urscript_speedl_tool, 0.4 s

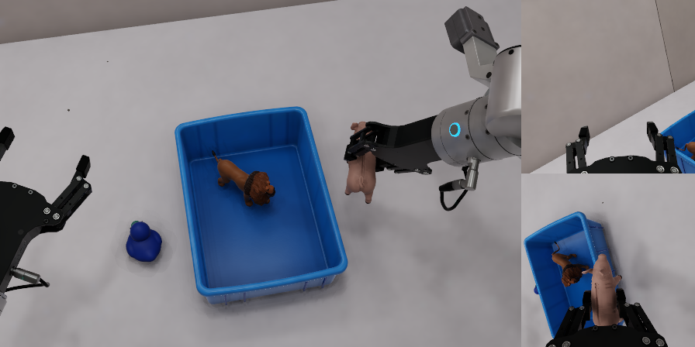R 120 616 402, -45 82 35, 86 51 -8, 30. L -213 533 352, 29 -11 95, 94 22 -26, 72. Camera 750, 0 85 52, 100 0 0

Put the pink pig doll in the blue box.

speedl(in_tool([-0.004, 0.000, 0.003, 0.00, -0.01, -0.01]), a=5) # right
rq_move(255) # right
speedl(in_tool([0.000, 0.000, 0.000, 0.00, 0.00, 0.00]), a=5) # left
rq_move(0) # left
